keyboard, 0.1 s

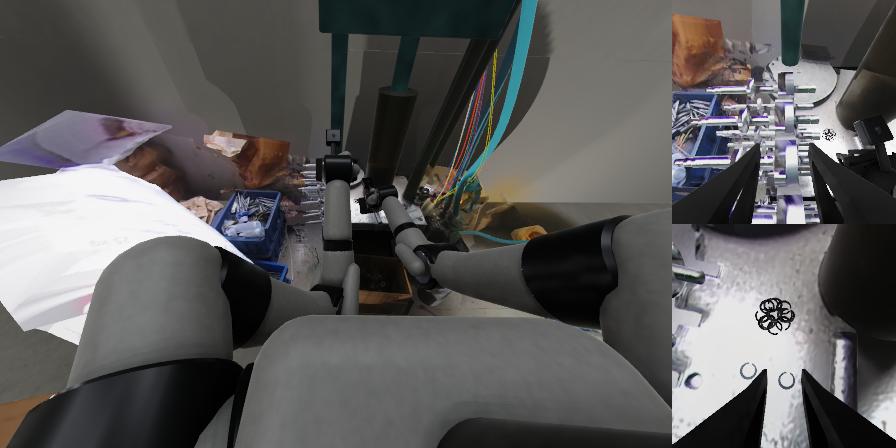R 142 553 637, -17 76 63, 96 0 26, 29. L -2 335 575, -2 50 86, 100 0 3, 40. Base. Camera 569, 2 72 69, 100 -3 0

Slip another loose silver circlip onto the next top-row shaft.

-
